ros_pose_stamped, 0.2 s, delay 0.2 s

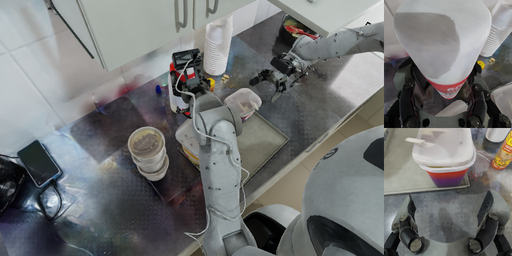R 432 -263 65, 11 92 -37, 99 -12 0, 107. L 558 6 257, 86 -41 -31, -43 -90 0, 66. Camera 169 358 820, 37 -37 -85, -69 -72 1
right_pose: {position: {x: 0.4323, y: -0.2633, z: 0.0647}, orientation: {x: -0.619, y: -0.552, z: -0.419, w: 0.370}}
right_gripper: {position: 0.1074}
left_pose: {position: {x: 0.5583, y: 0.0056, z: 0.2566}, orientation: {x: 0.788, y: -0.178, z: 0.575, w: 0.128}}
left_gripper: {position: 0.0656}

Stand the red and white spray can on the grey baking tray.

right_pose: {position: {x: 0.4323, y: -0.2632, z: 0.0647}, orientation: {x: -0.619, y: -0.552, z: -0.419, w: 0.370}}
right_gripper: {position: 0.1081}
left_pose: {position: {x: 0.5243, y: -0.0658, z: 0.2404}, orientation: {x: 0.777, y: -0.228, z: 0.563, w: 0.163}}
left_gripper: {position: 0.0585}
